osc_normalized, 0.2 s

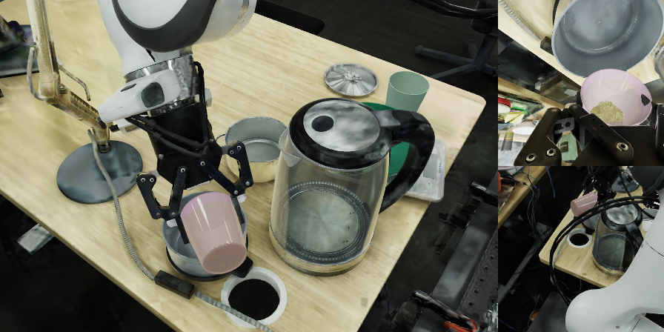R 457 307 108, -56 25 -79, -52 -85 10, 72. Camera 217 539 587, 42 -53 -74, -79 -61 0

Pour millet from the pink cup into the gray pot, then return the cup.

[0.019, -0.012, 0.001, 0.080, 0.124, -0.015, 0.28]
